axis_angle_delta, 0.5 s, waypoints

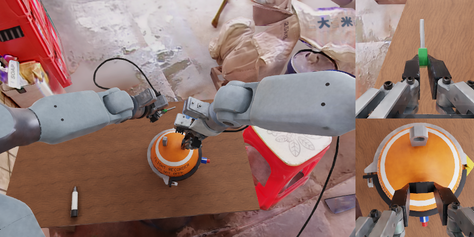R 424 -14 651, 10 36 -93, 96 -28 0, 29. L 608 49 563, 40 -44 -80, -90 -35 -26, 10. Camera 103 31 1381, 50 -4 -87, -8 -100 0

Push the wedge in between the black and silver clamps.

right position: 0.0 0.0 0.0; gripper: 0.0
left position: -5.2 6.1 6.4; rotation: 0.18 -0.60 -0.78 33.6; gripper: 0.0
